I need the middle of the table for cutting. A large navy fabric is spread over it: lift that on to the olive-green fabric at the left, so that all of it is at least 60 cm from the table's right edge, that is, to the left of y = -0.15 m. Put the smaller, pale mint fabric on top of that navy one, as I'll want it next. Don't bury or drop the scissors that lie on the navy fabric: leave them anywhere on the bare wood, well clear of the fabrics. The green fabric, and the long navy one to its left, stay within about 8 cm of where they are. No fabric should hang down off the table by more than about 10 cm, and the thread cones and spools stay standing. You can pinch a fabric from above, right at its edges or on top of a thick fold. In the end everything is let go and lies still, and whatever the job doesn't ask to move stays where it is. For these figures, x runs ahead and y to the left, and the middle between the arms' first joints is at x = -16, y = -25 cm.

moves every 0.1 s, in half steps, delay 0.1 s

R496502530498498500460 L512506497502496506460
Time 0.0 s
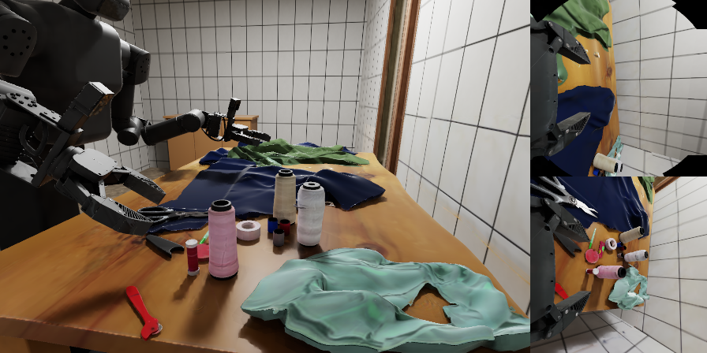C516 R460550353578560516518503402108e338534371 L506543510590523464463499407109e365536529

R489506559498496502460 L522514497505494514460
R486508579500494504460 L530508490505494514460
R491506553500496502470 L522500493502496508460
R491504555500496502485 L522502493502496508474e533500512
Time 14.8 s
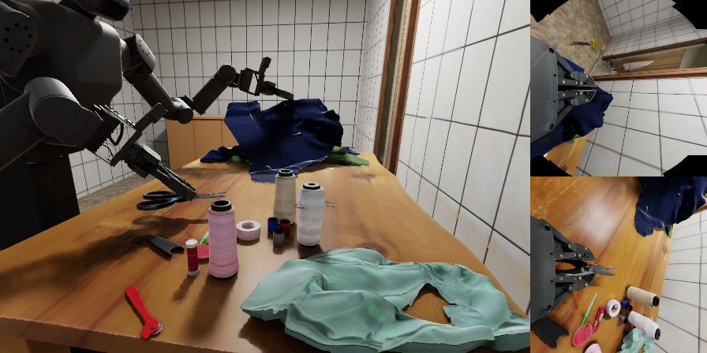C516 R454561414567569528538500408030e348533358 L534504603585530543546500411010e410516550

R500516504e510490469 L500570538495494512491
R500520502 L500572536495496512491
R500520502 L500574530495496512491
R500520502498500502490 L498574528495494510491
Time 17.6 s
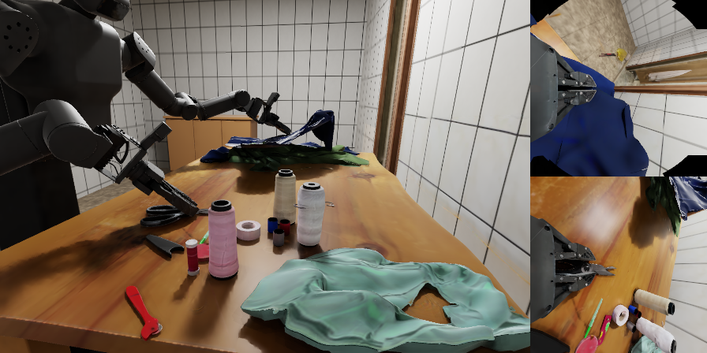C516 R454571414567569527538499407030e349529349 L533548621571553547555500416010e416512550

hold
hold
R500500500500500502523 L500498500500500500536
R500498500500500502523 L500498500500500500536
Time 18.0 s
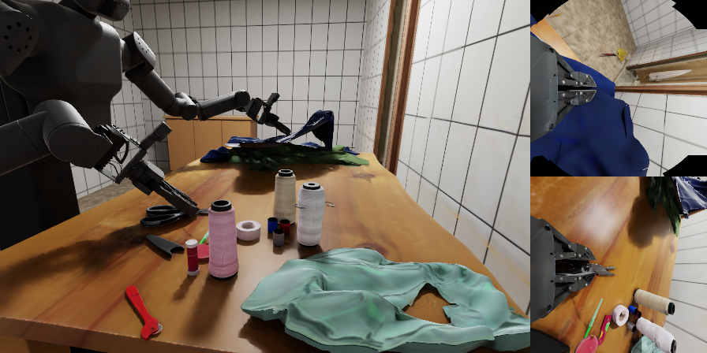C516 R454572414566570527538500408038e350529348 L533548621571553547555500416024e415512550

R508458500502496494520 L500462492502504498529
R518414497505494488508 L499430482502508496512
R529398488507494484500 L503412476504510494500
R541400478507498480500 L502416470504510494500
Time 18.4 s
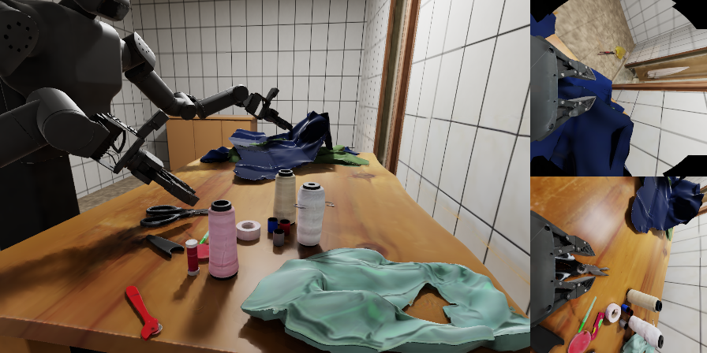C516 R458556414571563533541501409052e351527346 L533535616575551543550500413044e414512552

R548408469507502478500 L504420462504510494500
R550412465509504477500 L506420460504510494500
R550416463509504479500 L506422458504510494500
R548418463507504480500 L506420460504508492500
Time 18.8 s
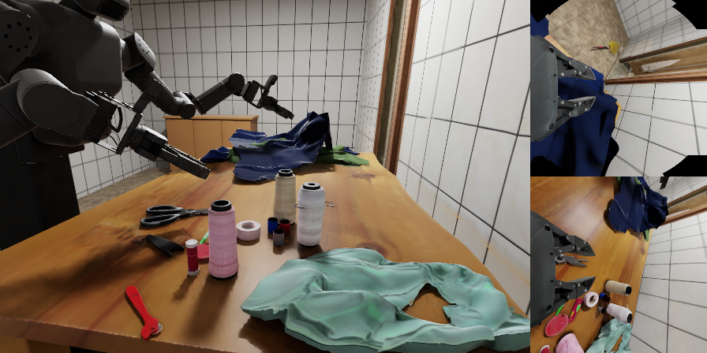C516 R468538407580549535540500408052e352526343 L534521608579547539543501410045e413511553

R531448478503504488500 L505446478502504494500
R510482493 L504476494
Re500494494 L500496500
Re498494492
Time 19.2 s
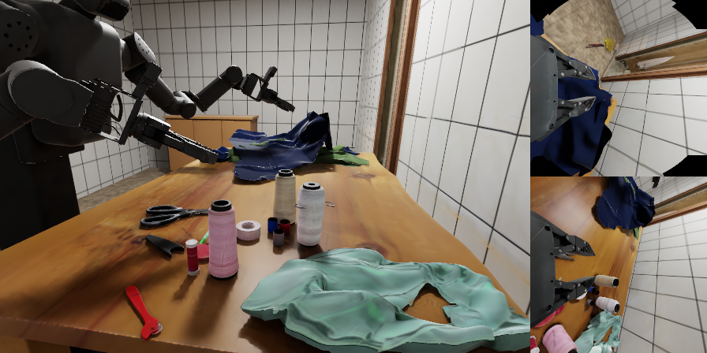C516 R470534406582546534538500408052e353525343 L534517606580546538542501409045e413511553

hold
hold
hold
hold
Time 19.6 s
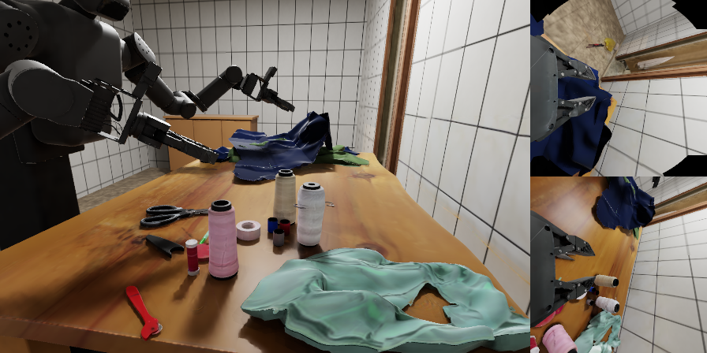C516 R470534406582546534539500408052e353525342 L534516606580546538542500409045e413511553

hold
hold
hold
R517492473500508498494
R531484448500516498494
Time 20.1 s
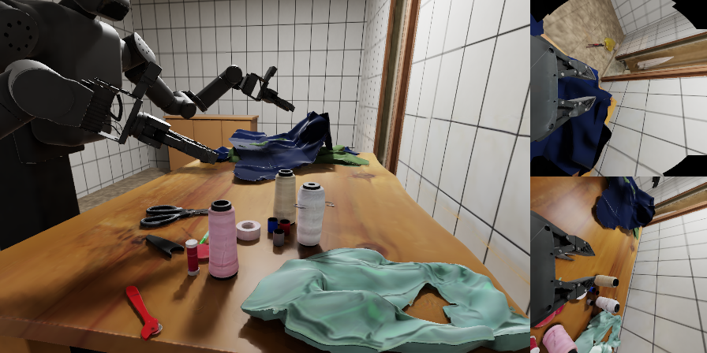C516 R471534404583546533537500407051e354525342 L534516606581546538542500409045e413511553

R539480438500520498495
R526484461500512498500
R528484460500512498500
R533484448502518500500
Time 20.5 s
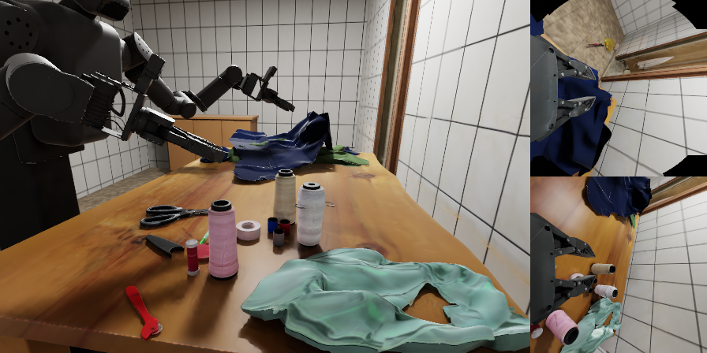C516 R477531394586545523527499404046e357527344 L534516606581546538542500409045e413511553

R541478438502520498500
R528482462500512498500e524502497
R526484463500512498500
R533484450500516498500
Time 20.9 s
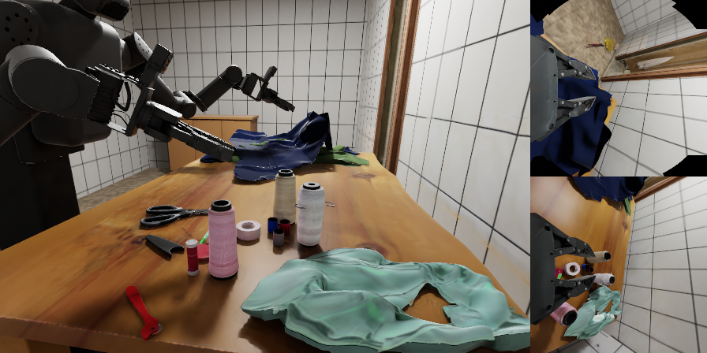C516 R483527384588545514516500401046e363529345 L534516606581546538542500409045e413511553

R539480438500520498500
R526484463500512500500
R528488462500512498500
R537490450500518498500
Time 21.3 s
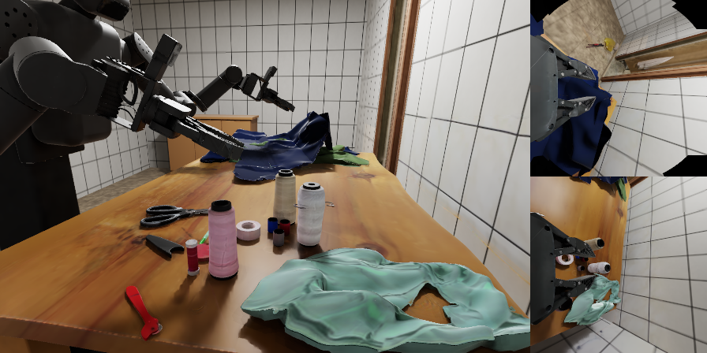C516 R490525374590544504505499400046e369530346 L534516606581546538542500409045e413511553

R543490442502522500500
R526492469502512500500
R528496466502510500500
R538504454500514504500
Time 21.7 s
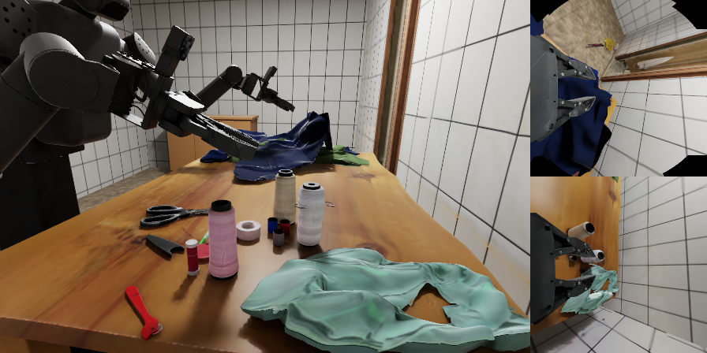C516 R497524363589545492491500400046e377530347 L534516606581546538542500409045e413511553

R547504441500518506500
R530498470502510502500
R530504470502510504500
R540514458502514508500
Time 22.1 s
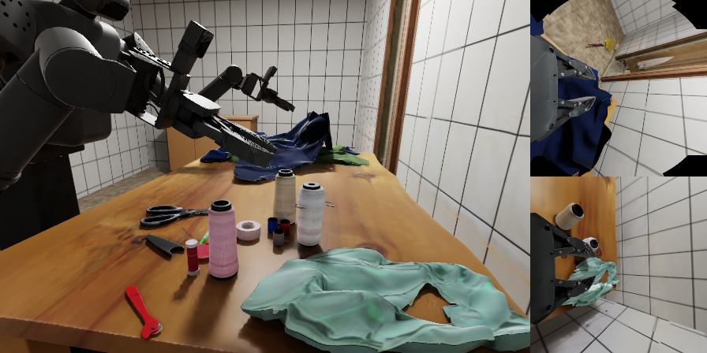C516 R503525355587547485483500402046e383529347 L534516606581546538542500409045e413511553

R549516449502514508500e550482493
R532508470502508504500e529484488
R530512468502510506500
R540520460502512508500
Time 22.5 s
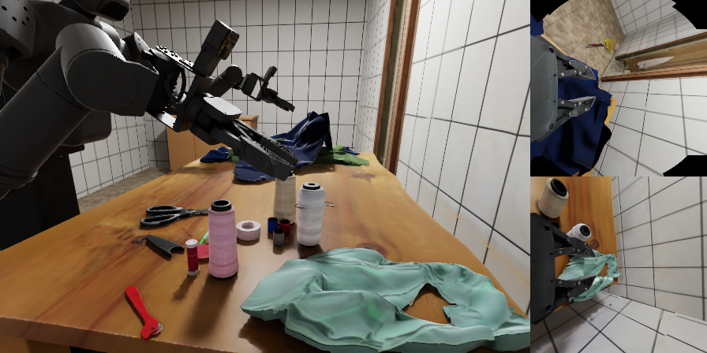C516 R511528347583552478474501403046e391527347 L534516606581546538542500409045e413511553

R548522453503514510500
R533512472502510506500
R531516474502510504500
R538530464502514508500
